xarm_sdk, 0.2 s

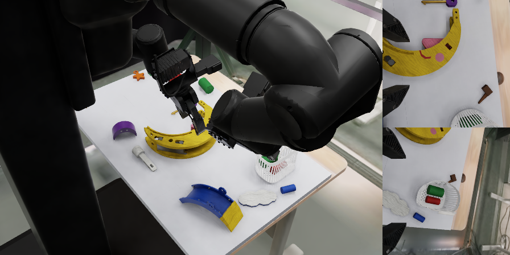R 243 -262 176, 55 15 -82, 26 -97 0, 107. L 218 -39 108, 27 -2 -96, -11 -99 -1, 79. Camera -320 -720 898, 45 58 -68, 79 -61 0
right.set_servo_cartesian([243.0, -262.5, 175.6, -179.9, -35.0, 15.0])
right.set_gripper_position(844)
left.set_servo_cartesian([217.5, -39.4, 108.0, -179.2, -15.9, -6.7])
left.set_gripper_position(625)

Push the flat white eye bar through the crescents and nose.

right.set_servo_cartesian([237.6, -255.2, 171.9, -180.7, -34.2, 17.8])
right.set_gripper_position(845)
left.set_servo_cartesian([217.9, -26.3, 111.6, -179.3, -16.8, -6.7])
left.set_gripper_position(676)
